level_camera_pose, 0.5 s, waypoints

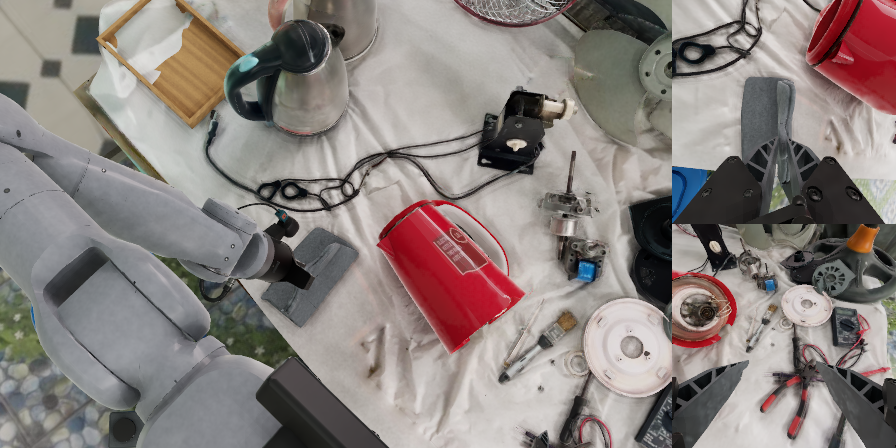R 350 1013 -84, 29 80 52, 88 -1 -48, 78. L -63 1073 191, 38 92 0, 78 -32 -53, 9. Camera 1174, 0 97 25, 100 0 0
R587753229529580552588499452078 L484768298538592500578468447009

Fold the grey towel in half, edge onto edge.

L481772301539592498579465449000
